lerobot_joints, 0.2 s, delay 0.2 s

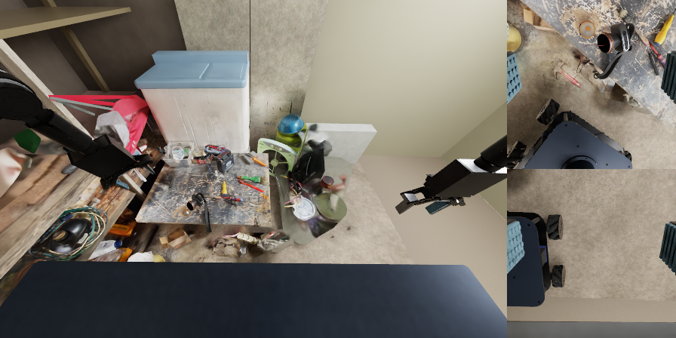R joints 18 -7 -113 96 106 17, 352 -492 461, 0 2 -100, 0 -100 -2, 84. L joints -18 10 -114 90 -92 106, 468 402 459, 28 1 -96, 62 -77 17, 84. Torso joints 135. Base. Camera 109 -2 923, 66 0 -75, 1 -100 0
{"right_j1.pos": 17.6, "right_j2.pos": -7.1, "right_j3.pos": -113.3, "right_j4.pos": 95.9, "right_j5.pos": 106.4, "right_j6.pos": 17.2, "right_grip.pos": 100, "left_j1.pos": -17.7, "left_j2.pos": 9.7, "left_j3.pos": -114.0, "left_j4.pos": 89.9, "left_j5.pos": -91.5, "left_j6.pos": 106.3, "left_grip.pos": 100, "t1.pos": 135.0, "forward.pos": 0.0, "left.pos": 0.0, "turn_left.pos": 0.0}

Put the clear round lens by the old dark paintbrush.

{"right_j1.pos": 17.6, "right_j2.pos": -7.1, "right_j3.pos": -113.3, "right_j4.pos": 95.9, "right_j5.pos": 106.4, "right_j6.pos": 17.2, "right_grip.pos": 100, "left_j1.pos": -17.7, "left_j2.pos": 9.7, "left_j3.pos": -113.9, "left_j4.pos": 89.9, "left_j5.pos": -91.5, "left_j6.pos": 106.3, "left_grip.pos": 100, "t1.pos": 135.0, "forward.pos": 18.7, "left.pos": -2.9, "turn_left.pos": -1.6}
